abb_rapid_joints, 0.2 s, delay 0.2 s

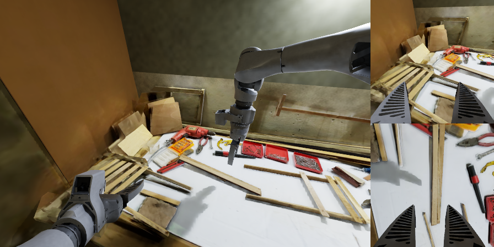R joints 64 -30 -120 -85 67 -70 44, 543 -180 179, 0 0 -100, 87 -49 0, 74. L joints 104 21 -22 -175 -55 56 36, 381 239 208, 87 0 -50, 0 -100 0, 119. Base. Head 0 30. Camera 44 25 632, 87 1 -50, 0 -100 -1
T_ROB_R: MoveAbsJ [64.3,-30.3,-120.2,-85.1,67.3,-70.2,43.8], vmax, fine, tool0;
T_ROB_R: g_MoveTo 74.0;
T_ROB_L: MoveAbsJ [104.0,21.4,-22.4,-175.2,-55.1,55.6,36.1], vmax, fine, tool0;
T_ROB_L: g_MoveTo 118.8;
Set_base [0.0,0.0,0.0];
Set_head [0.0,30.0];

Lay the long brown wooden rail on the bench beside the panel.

T_ROB_R: g_MoveTo 73.4;
Set_base [10.7,-0.2,0.3];
